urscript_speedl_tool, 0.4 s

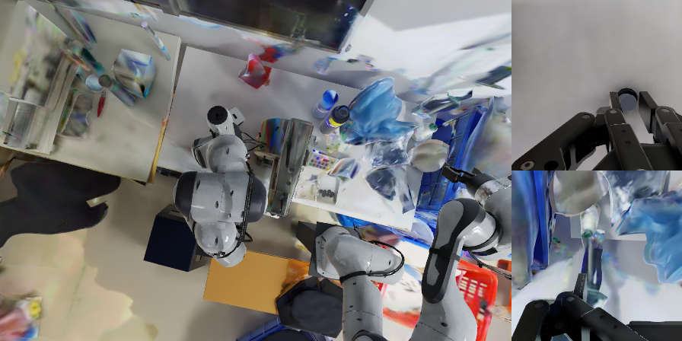R 642 952 82, 8 87 48, -98 -1 18, 88. L -120 1337 260, 0 100 0, -98 0 18, 23. Camera 1326, 0 100 8, 100 0 0

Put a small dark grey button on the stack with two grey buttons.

speedl(in_tool([0.000, 0.000, 0.000, 0.00, 0.00, 0.00]), a=5) # right
rq_move(0) # right
speedl(in_tool([0.001, -0.001, -0.035, 0.00, 0.00, 0.00]), a=5) # left
rq_move(189) # left
